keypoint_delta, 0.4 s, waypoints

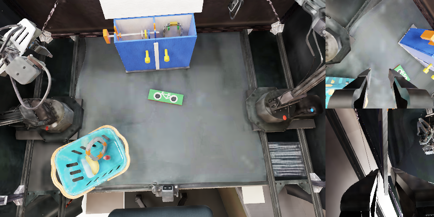R 134 489 552, -98 17 -13, 8 -31 -95, 13. L -346 474 273, 20 96 18, 69 -27 67, 27. Camera 814, -1 97 25, 100 1 0

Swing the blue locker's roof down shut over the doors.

R501498486500497500500507507 L500500500503499504497501498
